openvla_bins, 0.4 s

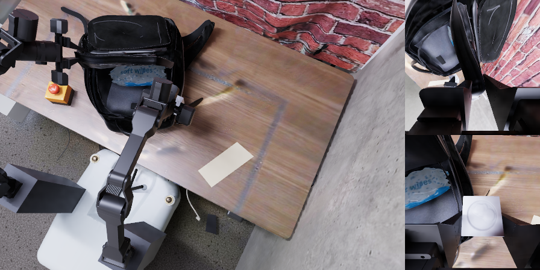R -102 -109 1059, 22 -26 94, 92 38 -11, 49. L -371 -252 934, 67 -13 73, 12 -95 -28, 17. Camera 1150, 0 -25 -97

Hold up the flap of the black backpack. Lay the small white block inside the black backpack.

61 118 135 123 114 80 125 128 128 128 128 128 128 46
